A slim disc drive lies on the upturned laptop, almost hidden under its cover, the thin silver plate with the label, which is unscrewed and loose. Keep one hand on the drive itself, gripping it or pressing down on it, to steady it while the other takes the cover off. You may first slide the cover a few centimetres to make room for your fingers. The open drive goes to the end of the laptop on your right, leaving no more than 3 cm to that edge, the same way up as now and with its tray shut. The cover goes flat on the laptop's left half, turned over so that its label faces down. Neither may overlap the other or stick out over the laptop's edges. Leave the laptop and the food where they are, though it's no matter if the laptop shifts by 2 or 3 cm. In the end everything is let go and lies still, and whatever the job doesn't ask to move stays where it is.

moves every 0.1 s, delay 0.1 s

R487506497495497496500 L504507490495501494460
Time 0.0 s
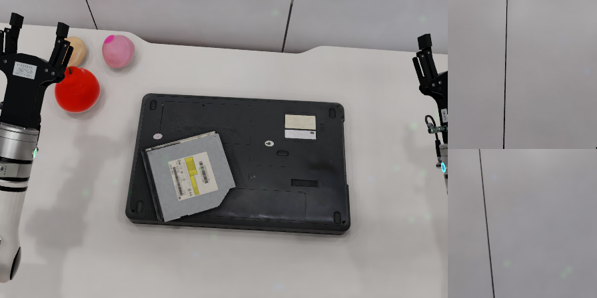C566 R579628347486461591597513521062e578620243 L442627352522457588597498475062e436618254

R473512494489493493500 L509514480489502488460
R467518489487493491500e491519442 L515519475486502487471e575492521
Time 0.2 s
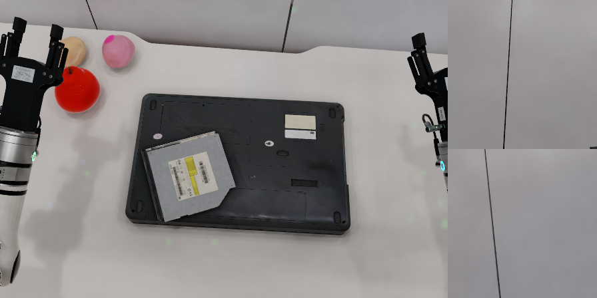C566 R573630347478468592596511526062e577623235 L439628349519459589596488474031e443619254

R468519489487495491500 L526522473484504488491e554479534
R480514492491497494500 L533525477484507487500e534480530
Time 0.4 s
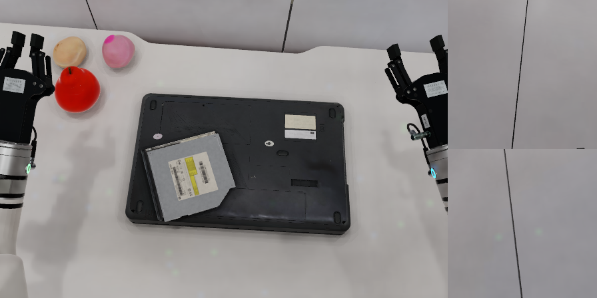C566 R565634346472478593595507530062e575626226 L438629345515462591596484477022e453618257

R480513493492497495500 L536527477484508485500e524484520
R473516493491495494500 L532517481490508488500
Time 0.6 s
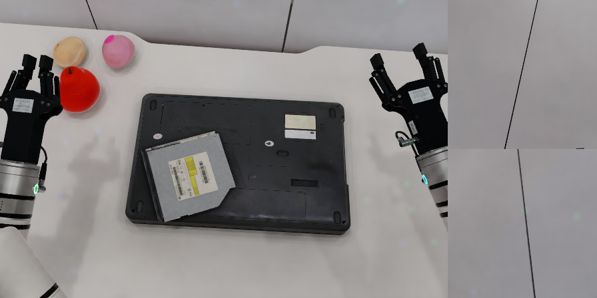C566 R562636344469484594595506532062e575627222 L445636339516473595592469475022e458615261

R471515492492495494500e511498483 L515511483493504491500
R474515493492496494500e516497486 L512515481492503491500
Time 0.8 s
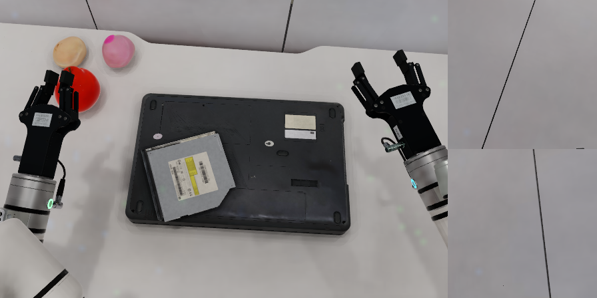C566 R553639343464491593593504536062e576627218 L448639335517477596589462475022e460614262

R476516493491496494500 L513515480491503491500
R475516494491495493500 L513515480491502491500
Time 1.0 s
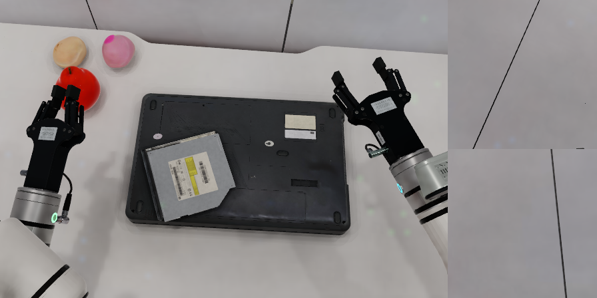C566 R548642342461499592592503539062e579626216 L450642331517482597586454477022e460613263

R473516494492495493500 L513514480492502491500
R473516494492495493500 L513516480492503490500
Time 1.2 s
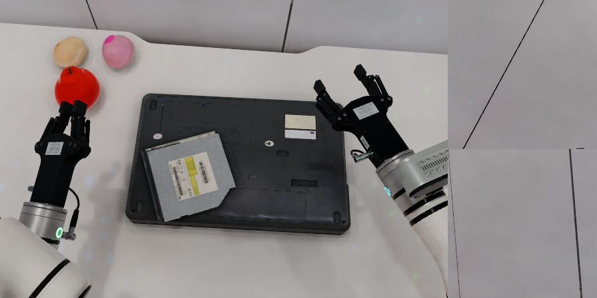C566 R542646340458506590591502542062e582625216 L452645327517487598582447479022e461613263

R472516493492495493500 L511516480492503490500
R472515495492494492500 L511517480491502491500
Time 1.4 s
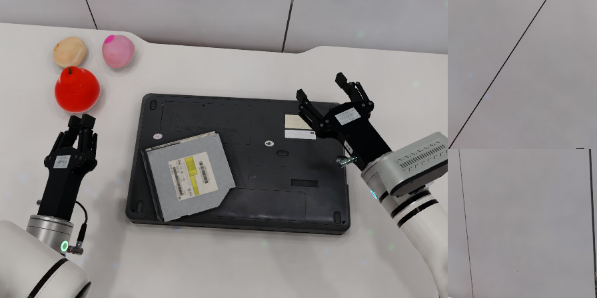C566 R535650339455514588589501546062e585624217 L455648323518491598578440480022e460613263

R471516496492494493500 L511518479491502491500
R473514497493495493500 L511517480491502490500
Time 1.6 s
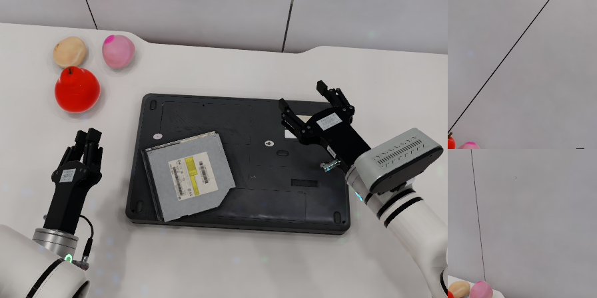C566 R529653337452522585587501549062e589622220 L457652319519496598573434483022e460614262

R473515496492495493500 L511517480491502490500
R472515497492494492500 L512517480491502490500
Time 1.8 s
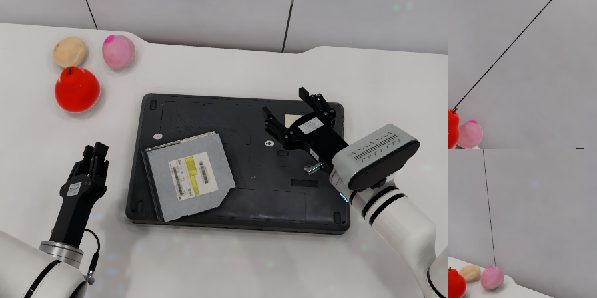C566 R522657336450529581585501552062e594619227 L459655315520501598568428487022e459614262

R474514499493494492500 L511517480491502490500
R474514500493494493500 L511518480491502491500
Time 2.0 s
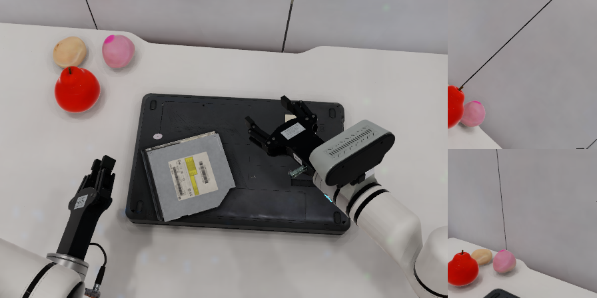C566 R517661335448537577583500556062e597614236 L462659311522506597563423491022e458615261

R472516499493494494500 L511519479491502490500
R472516500493494494500 L511518480491502490500
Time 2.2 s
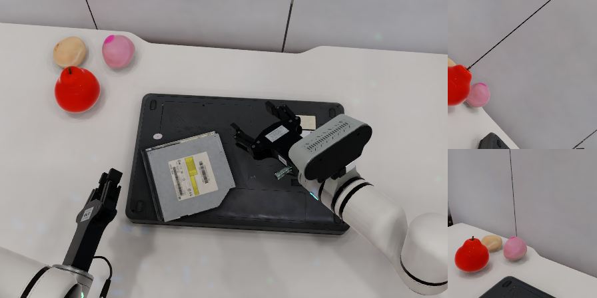C566 R511665334447544572580500559062e596610245 L464663307524511596557418495022e457616260

R472518500491494493500 L512520478490502490500
R472519501490493492500 L513523476489502489500e488506492
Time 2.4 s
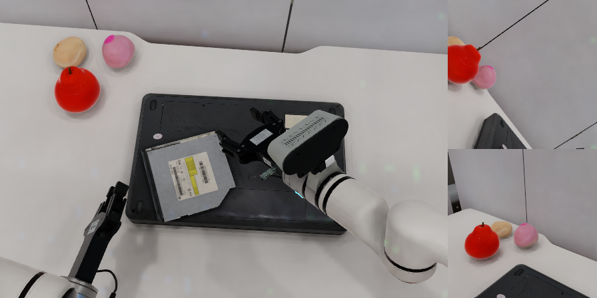C566 R505670333446551567578501563062e593605254 L466666303527515595551414499022e456617258

R479512504494495494500 L510518481491501491500
R481510504493494494500e475475532 L508517483491502490500
